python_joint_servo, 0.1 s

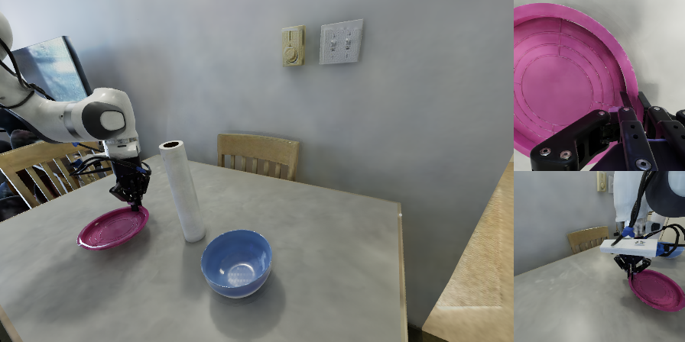R joints 1 34 15 -109 -12 131 97, 558 156 57, -17 -5 -98, 95 25 -17, 10. Camera 286 -468 429, 76 47 -45, 49 -87 -8
arm.servo_j([0.025, 0.590, 0.263, -1.907, -0.203, 2.287, 1.685])
arm.gripper.move(0.010)

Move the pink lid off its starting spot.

arm.servo_j([0.024, 0.592, 0.263, -1.901, -0.201, 2.283, 1.676])
arm.gripper.move(0.000)
